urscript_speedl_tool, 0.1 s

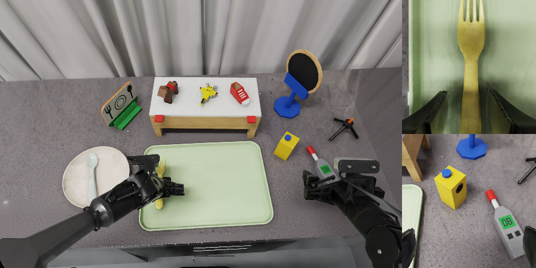R 297 553 228, 0 61 79, 100 1 0, 96. L -129 701 248, -2 94 35, 100 1 3, 35. Camera 722, -1 85 53, 100 1 0

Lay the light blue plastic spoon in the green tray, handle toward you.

speedl(in_tool([0.000, 0.000, 0.000, 0.00, 0.00, 0.00]), a=5) # right
rq_move(8) # right
speedl(in_tool([0.007, -0.005, -0.082, 0.00, 0.00, 0.00]), a=5) # left
rq_move(164) # left
